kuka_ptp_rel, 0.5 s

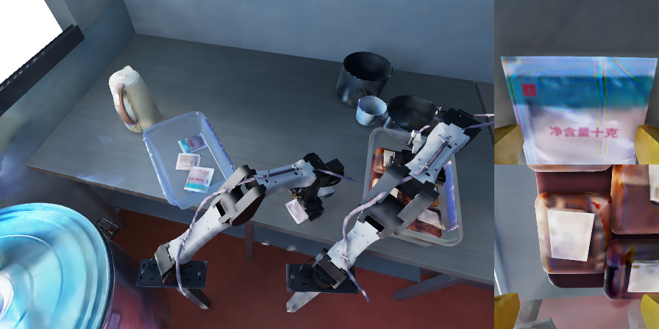R joints -44 104 105 -87 0 -27, 248 -473 198, 5 -5 -100, -29 -96 3, 83. L joints -61 143 124 -70 0 -1, 238 -195 12, 1 -2 -100, -87 -50 0, 75. Camera -179 -20 890, 56 3 -83, 3 -100 -1

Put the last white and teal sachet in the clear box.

R: GRIP(83.1)
L: PTP_REL {A1 0.05, A2 -0.52, A3 9.54, A4 -10.13, A5 0.04, A6 0.04}
L: GRIP(56.6)
